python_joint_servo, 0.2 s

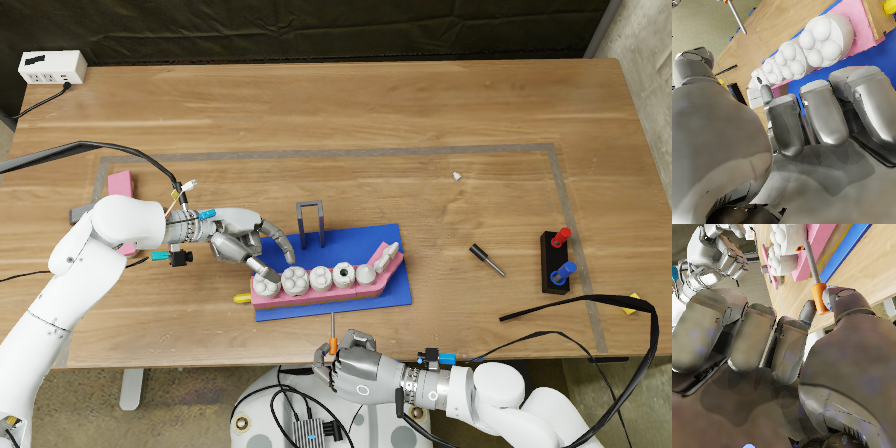R joints -90 -54 -7 -140 -121 25 -23, 302 -7 109, 76 28 -59, -2 -89 -45, 10, tips -58 -156 223, -56 -174 225, -31 -146 129, -10 -149 126, 9 -156 117. L joints 32 52 29 -107 -17 22 -58, 423 78 179, -70 -55 -46, 68 -31 -67, 58, tips -58 131 220, -57 201 221, -20 149 122, 1 151 118, 20 157 110. Camera 107 0 1036, 42 -2 -91, -6 -100 0
right.servo_j([-1.573, -0.951, -0.117, -2.435, -2.119, 0.435, -0.409])
right.gripper.move(0.010)
right.move_thumb(-0.058, -0.156, 0.223)
right.move_index(-0.056, -0.174, 0.225)
right.move_middle(-0.031, -0.146, 0.129)
right.move_ring(-0.010, -0.149, 0.126)
right.move_little(0.009, -0.156, 0.117)
left.servo_j([0.566, 0.914, 0.514, -1.859, -0.292, 0.392, -1.014])
left.gripper.move(0.058)
left.move_thumb(-0.058, 0.131, 0.220)
left.move_index(-0.057, 0.201, 0.221)
left.move_middle(-0.020, 0.149, 0.122)
left.move_ring(0.001, 0.151, 0.118)
left.move_little(0.020, 0.157, 0.110)

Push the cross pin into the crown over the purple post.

right.servo_j([-1.365, -0.869, -0.357, -2.259, -2.216, 0.373, -0.558])
right.gripper.move(0.000)
left.servo_j([0.554, 0.931, 0.532, -1.860, -0.303, 0.385, -1.005])
left.gripper.move(0.061)
left.move_index(-0.057, 0.200, 0.221)
